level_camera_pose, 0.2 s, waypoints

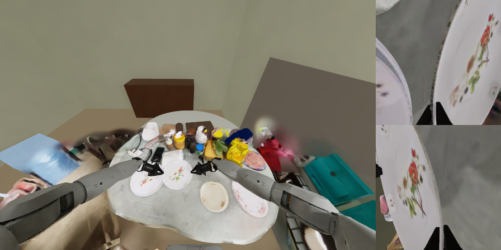R 33 800 389, -82 58 1, 58 82 -1, 4. L -196 802 381, 76 65 -1, 65 -76 1, 4. Base. Camera 880, 0 64 77, 100 0 0
R508700347418558501558582499004 L451701345576565499565424501004 B500500500

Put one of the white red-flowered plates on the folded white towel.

R516701347418558501558582499000 L458701345576565499565424501000
